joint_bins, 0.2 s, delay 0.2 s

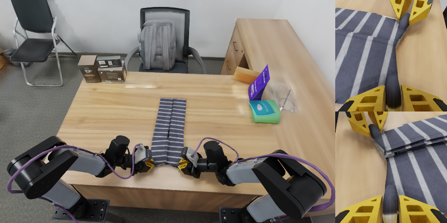R joints 35 92 18 33 -38 -18, 193 -67 35, 13 85 -51, 96 -23 -14, 12. L joints -35 94 19 34 40 20, 193 65 34, 10 -86 -50, -97 -19 14, 12. Camera -72 -22 818, 58 3 -81, 6 -100 0

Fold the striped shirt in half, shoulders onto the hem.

128 127 128 126 128 126 0 128 128 128 128 128 128 0
